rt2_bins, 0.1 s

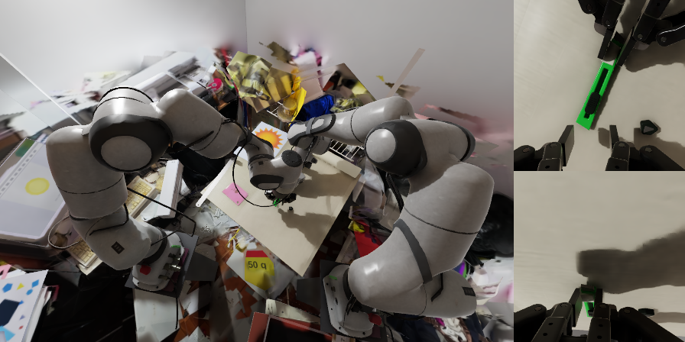R 375 -102 17, -66 27 -71, -38 -92 0, 18. L 286 -77 46, -2 3 -100, 0 -100 -3, 40. Camera -54 -41 864, 51 10 -85, 17 -98 -1

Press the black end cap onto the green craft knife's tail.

0 128 128 128 128 128 128 255 127 123 129 128 128 161 140
